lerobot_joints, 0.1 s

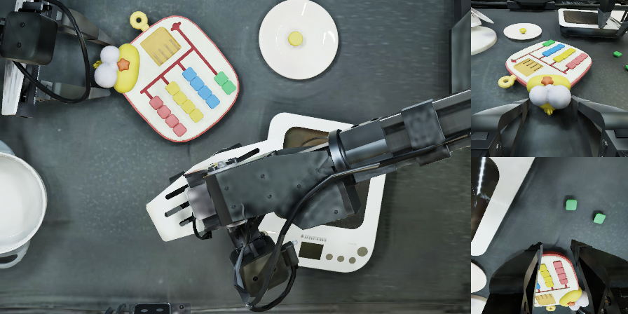R joints 20 20 6 -1 63 -96, -140 -65 63, 1 1 -100, -45 89 1, 30. L joints 5 20 58 15 -52 -6, -10 59 18, -14 -88 -46, -99 13 5, 50. Camera -114 -1 884, 0 -11 -99, 0 -99 11
{"right_j1.pos": 19.6, "right_j2.pos": 19.5, "right_j3.pos": 6.3, "right_j4.pos": -0.8, "right_j5.pos": 62.8, "right_j6.pos": -95.7, "right_grip.pos": 48, "left_j1.pos": 4.9, "left_j2.pos": 20.1, "left_j3.pos": 58.1, "left_j4.pos": 14.7, "left_j5.pos": -51.6, "left_j6.pos": -6.0, "left_grip.pos": 80}

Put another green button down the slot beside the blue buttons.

{"right_j1.pos": 23.0, "right_j2.pos": 23.3, "right_j3.pos": 1.4, "right_j4.pos": -0.7, "right_j5.pos": 64.4, "right_j6.pos": -90.2, "right_grip.pos": 49, "left_j1.pos": 4.9, "left_j2.pos": 20.1, "left_j3.pos": 58.1, "left_j4.pos": 14.7, "left_j5.pos": -51.6, "left_j6.pos": -6.0, "left_grip.pos": 23}
